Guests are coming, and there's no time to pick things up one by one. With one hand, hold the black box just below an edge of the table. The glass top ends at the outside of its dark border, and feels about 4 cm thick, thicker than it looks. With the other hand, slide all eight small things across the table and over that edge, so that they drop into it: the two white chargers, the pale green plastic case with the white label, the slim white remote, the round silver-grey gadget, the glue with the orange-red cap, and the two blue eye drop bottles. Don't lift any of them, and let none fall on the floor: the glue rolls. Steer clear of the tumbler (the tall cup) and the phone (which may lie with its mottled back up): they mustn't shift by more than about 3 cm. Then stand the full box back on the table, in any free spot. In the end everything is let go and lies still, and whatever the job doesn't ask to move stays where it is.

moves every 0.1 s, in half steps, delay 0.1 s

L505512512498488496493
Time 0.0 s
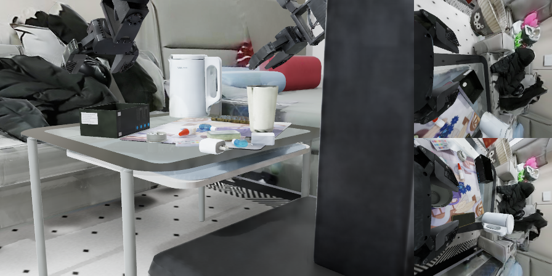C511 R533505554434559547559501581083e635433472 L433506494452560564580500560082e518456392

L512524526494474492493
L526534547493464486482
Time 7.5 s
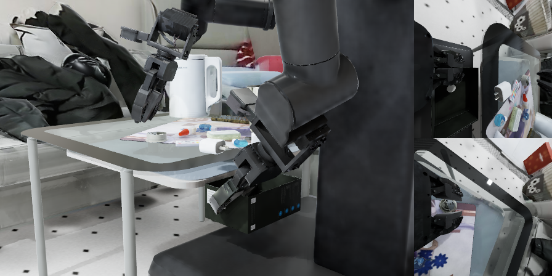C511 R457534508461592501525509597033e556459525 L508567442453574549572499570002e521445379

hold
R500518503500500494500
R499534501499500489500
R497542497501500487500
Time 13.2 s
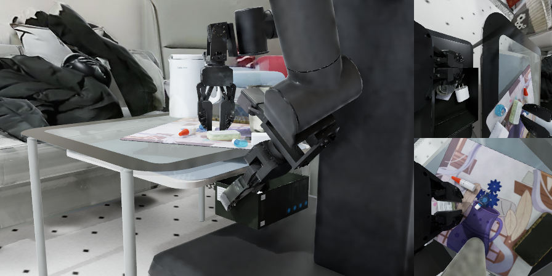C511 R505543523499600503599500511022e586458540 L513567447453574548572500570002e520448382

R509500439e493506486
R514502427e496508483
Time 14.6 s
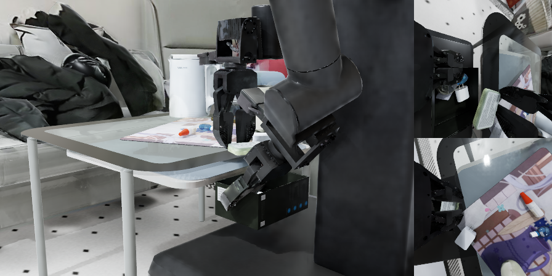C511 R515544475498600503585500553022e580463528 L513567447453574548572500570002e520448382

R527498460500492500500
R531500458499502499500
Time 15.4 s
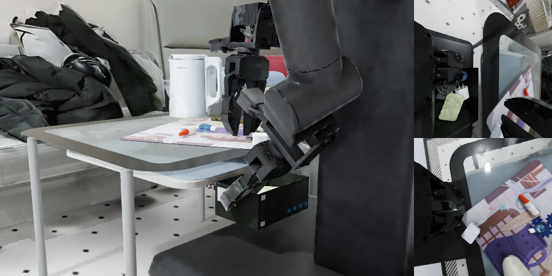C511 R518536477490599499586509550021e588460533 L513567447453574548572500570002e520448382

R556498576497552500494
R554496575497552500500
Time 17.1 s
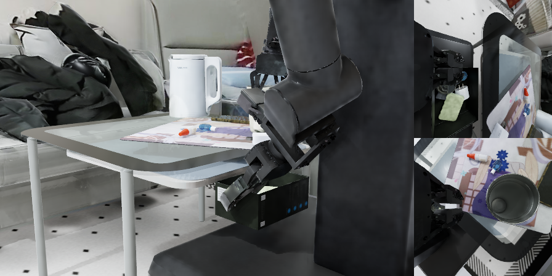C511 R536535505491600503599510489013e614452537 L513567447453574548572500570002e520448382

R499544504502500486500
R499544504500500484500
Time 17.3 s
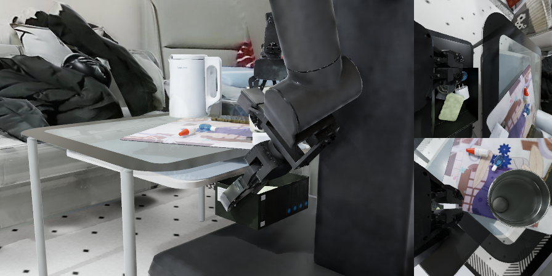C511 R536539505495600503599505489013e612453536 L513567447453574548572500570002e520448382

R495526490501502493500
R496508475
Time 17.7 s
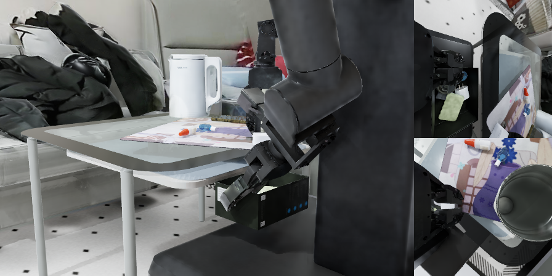C511 R534543502499600504599502489013e607457532 L513567447453574548572500570002e520448382

R492504440
R491504444500496500500
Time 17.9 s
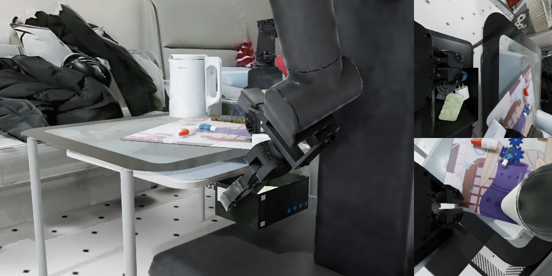C511 R533543496499600504599502488013e605459528 L513567447453574548572500570002e520448382

R491504450500488500500
R492504455499482499500 Le489504501
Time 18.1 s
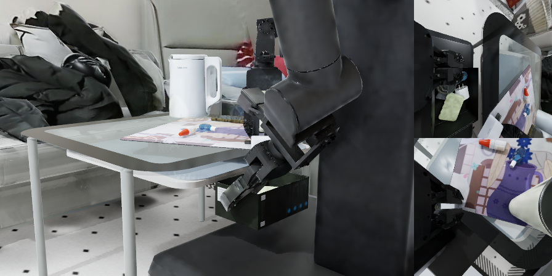C511 R532543490498600503599502490013e603461524 L513567447453574548572500570002e520448382

R489502458499474499500 Le489504501
R485500463501470499500
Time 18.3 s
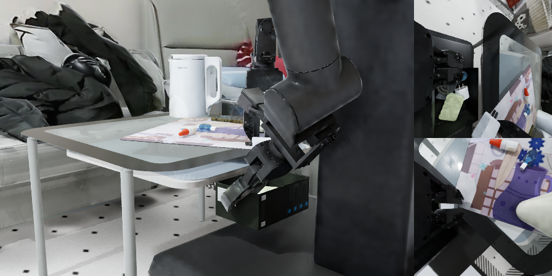C511 R531543485499600502600501498013e601461523 L513567447454574548572500570002e519448382

R489502461503468500500
R490502459501468501500
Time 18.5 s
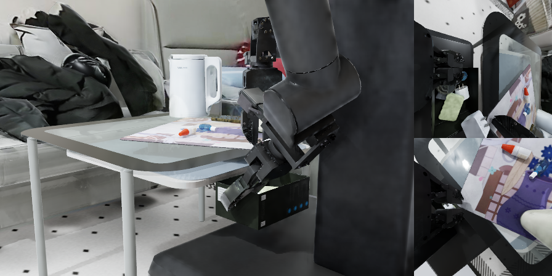C511 R529543481499600503600501509013e599462523 L513567447454574548572500570002e519449382

R499502462500472500500
R501502463501478499500
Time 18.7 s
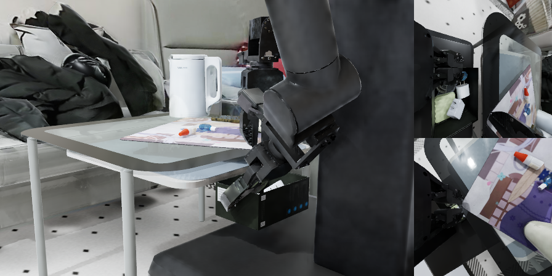C511 R529543477498600503598501520013e596463523 L513567447453574548572500570002e518449382

R498486496499488504500
R492470527496496510500
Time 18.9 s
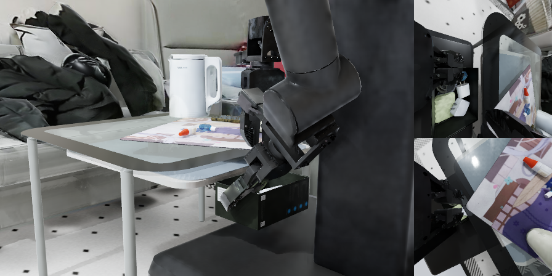C511 R529543473498600502597502526013e595463523 L513567447453574548572500570002e518449382

R480460568497504513500
R468454584495506514500
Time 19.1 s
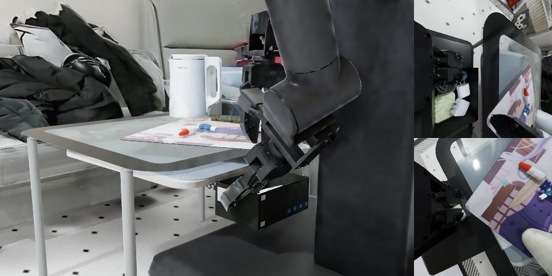C511 R528540477494600501596505527013e598461527 L513567447453574548572500570002e518449382

R454470612501510508500 L485500487
R447488627503516503500e500480545 L473500473
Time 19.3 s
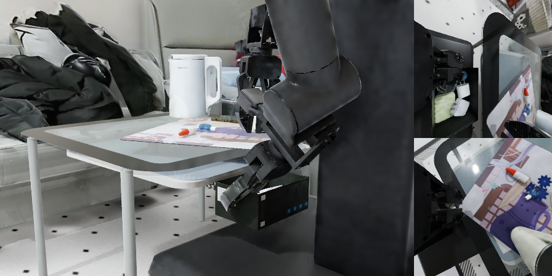C511 R525536486491600499597509524013e600459534 L512567447454574548572500570002e518448381

R439496636506518502500e494484537 L462500464
R445500638504518501500 L459500461
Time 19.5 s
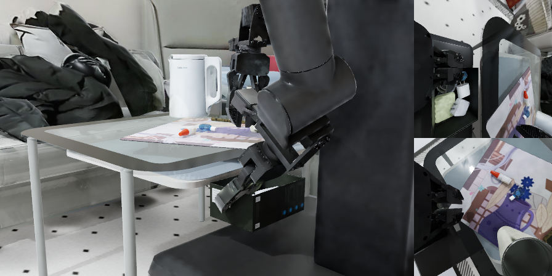C511 R520535498490600500598510519013e599457538 L509567444454574548572500570002e516448380

R446500636506518500504 L461500463
R446500639507518501500 L464500465
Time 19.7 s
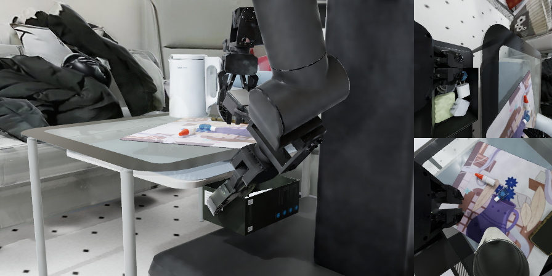C511 R515535511491600502599509513013e598455542 L505567441454574548572500570002e514447378

R446500636506518500505 L480500480
R448500641506518500500 L492498491
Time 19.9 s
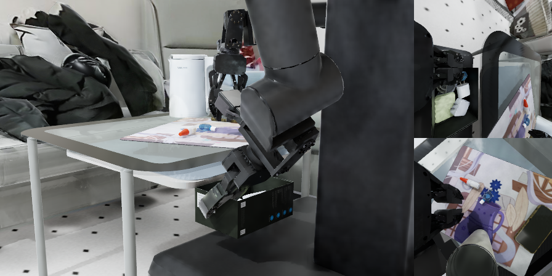C511 R509535523491600503599509507015e595453546 L502567438453574548572500570002e512446377

R451498625506516500500
R457496609506514500500
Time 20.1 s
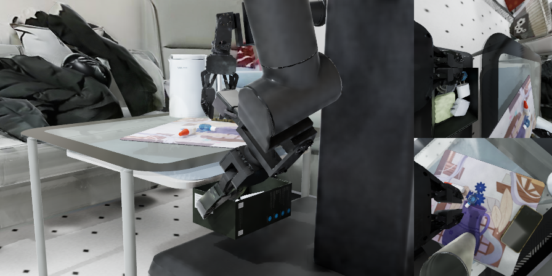C511 R505535537492600505600508501017e591452549 L501567437453574548572500570002e512446376

R469498574503510500500
R479498551501508501500
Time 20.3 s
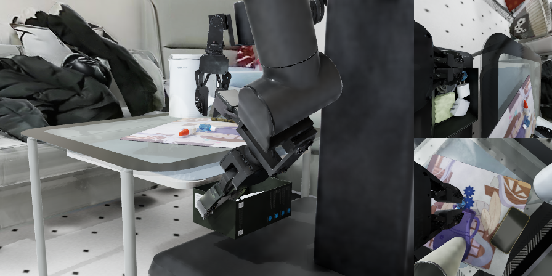C511 R501535546493599507600508497018e588450551 L502567437453574548572500570002e512446376

R491500522
R498500509
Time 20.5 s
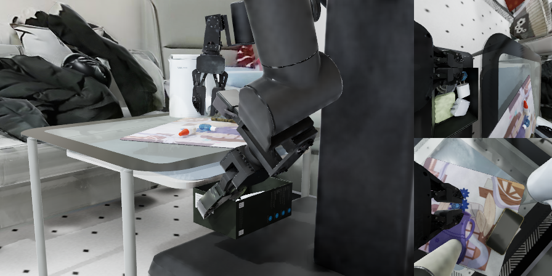C511 R499535550492599508600508495018e587450552 L502567437453574548572500570002e512446376

hold
hold
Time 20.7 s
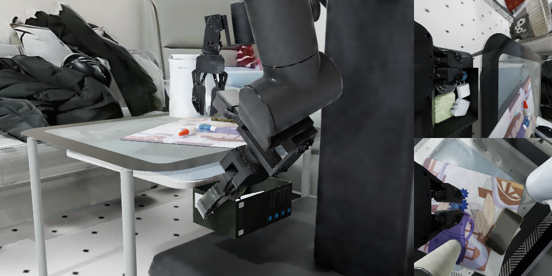C511 R499535550492599508600508495018e587450552 L502567437453574548572500570002e512446376

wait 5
R501518501498496496500
R503536503495494490500
R504544501495494488500
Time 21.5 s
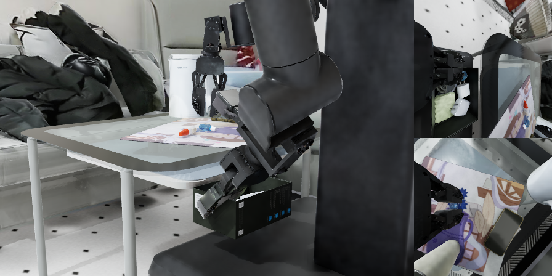C511 R499537551494600506600506496018e586450553 L502567437453574548572500570002e512445376

R504544501495494488500
R505526483497510495500
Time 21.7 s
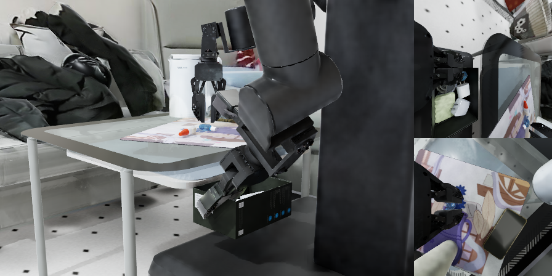C511 R500541551498600504600502498018e583450552 L502567437453574548572500570002e512445376

R505508467499526499500
R502502438499530499500
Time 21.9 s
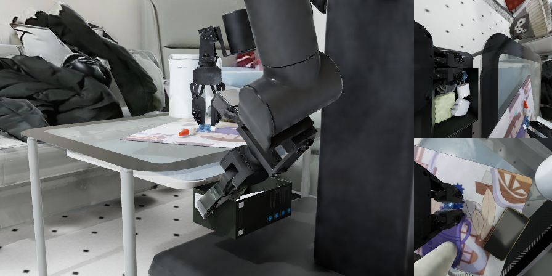C511 R500543550500600504600500492018e581451550 L502567437453574548572500570002e512445376

R495502427499530499500
R485500420497522500500e478520467
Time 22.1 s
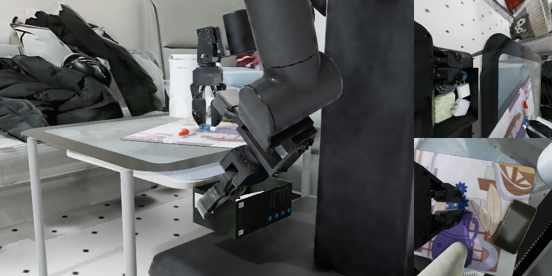C511 R500543545501600505598500481018e581454547 L502567437453574548572500570002e512445376

R481502422497512500500e471514472
R473500428500500500500
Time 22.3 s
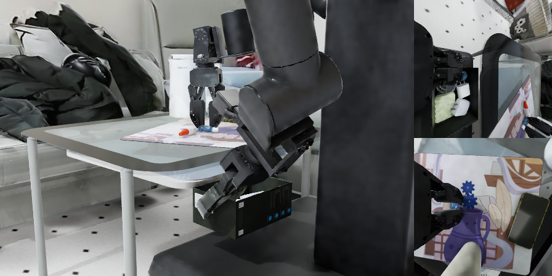C511 R499544537501600503596500474018e579456543 L502567437453574548572500570002e512445376

R470500428500492500500
R470500431500482500500
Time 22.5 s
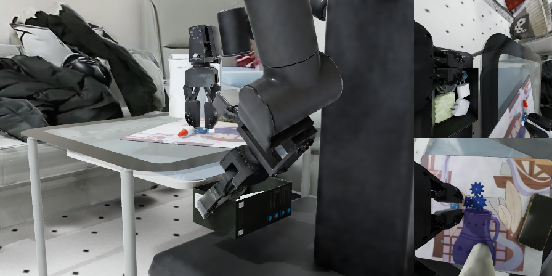C511 R496544530501600503597500475018e575458540 L502567437453574548572500570002e512445376

R469500435500474500500
R469500435500464500500e455490503
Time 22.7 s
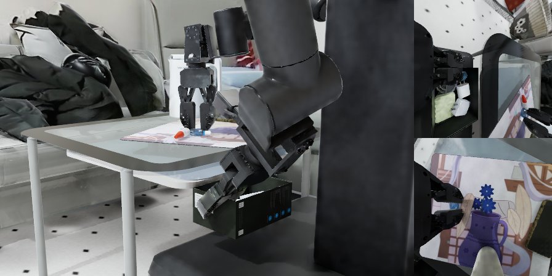C511 R492544523500600503598500482018e572458538 L502567437453574548572500570002e512445376

R469500435501458499500e451486507
R472498441503452500500
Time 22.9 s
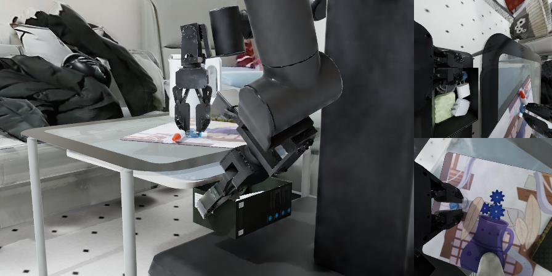C511 R489544517500600503600500495018e567457538 L502567437453574548572500570002e512445376

R476500439500450500500
R482502444500448500500
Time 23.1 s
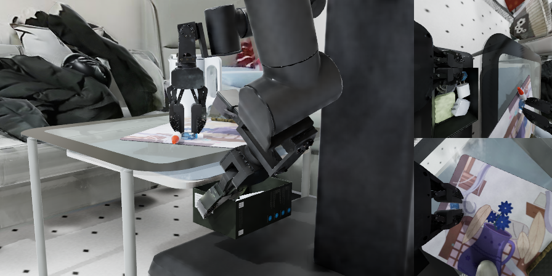C511 R487544510499600503599500513018e563456539 L502567437453574548572500570002e512445376

R485500444500448500500
R495498442500450500500
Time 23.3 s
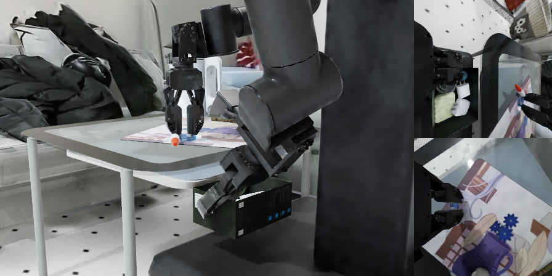C511 R485544505499600503595500531018e560455539 L502567437453574548572500570002e512445376

R501498439500448500500
R510500434500452500500e466486499
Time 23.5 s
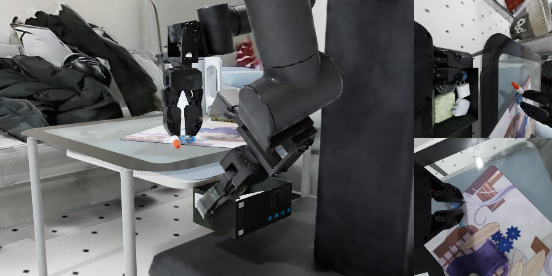C511 R485544499498600503588500548018e556453539 L502567437453574548572500570002e512445376

R517500432501458501500e471490496
R529500434501466501500
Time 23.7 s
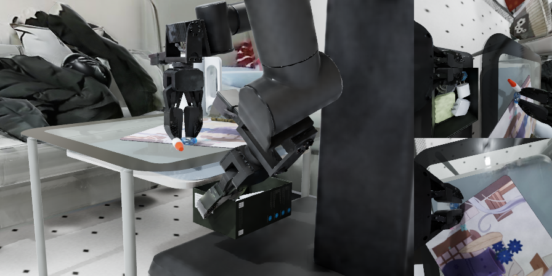C511 R486544492498600502579500561018e553452539 L502567437453574548572500570002e512445376

R534498431500472503500
R541498435499482504500
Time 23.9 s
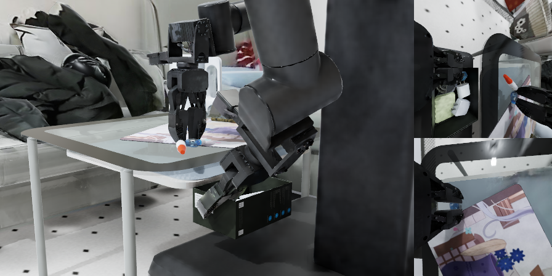C511 R488544486497600503572501570018e552452538 L502567437453574548572500570002e512445376

R548498433497486503500
R553500437497492500500
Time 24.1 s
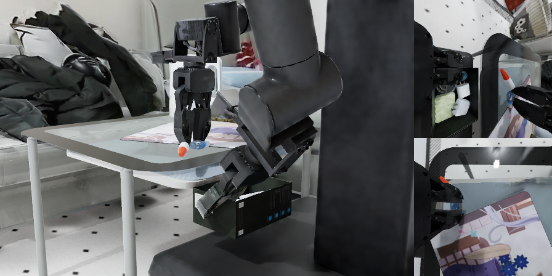C511 R492543480495600502567502574018e554453537 L502567437453574548572500570002e512445376

R555502444
R557502444
